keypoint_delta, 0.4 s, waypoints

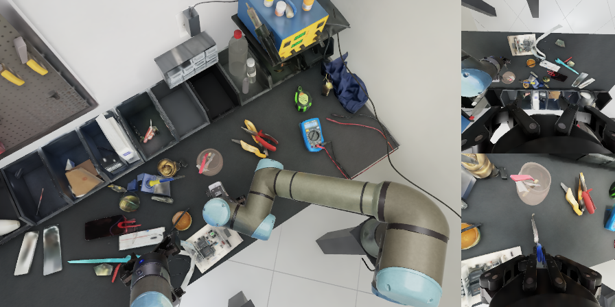R 6 1209 160, 15 97 20, 89 -22 41, 13. L -204 873 14, -24 87 42, -84 2 -54, 87. Camera 1305, 0 96 28, 100 0 0

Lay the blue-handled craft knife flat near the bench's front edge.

R569543443480484555457491545
